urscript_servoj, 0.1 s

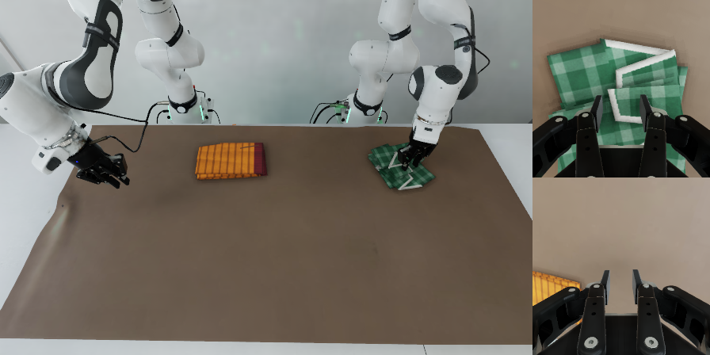R joints 4 7 -17 -107 19 107 -28, 571 -446 185, -2 30 -95, 16 -94 -30, 28. L joints -14 -23 19 -159 15 145 -25, 398 462 52, 13 5 -99, 35 -94 0, 44. Camera 1052 -40 879, -59 0 -81, -1 100 1
servoj([0.0680, 0.1141, -0.2921, -1.8598, 0.3329, 1.8676, -0.4853]) # right
rq_move(173) # right
servoj([-0.2386, -0.4045, 0.3278, -2.7821, 0.2689, 2.5388, -0.4357]) # left
rq_move(126) # left

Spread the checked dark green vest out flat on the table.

servoj([-0.2388, -0.3991, 0.3292, -2.7841, 0.2681, 2.5466, -0.4352]) # left
rq_move(128) # left
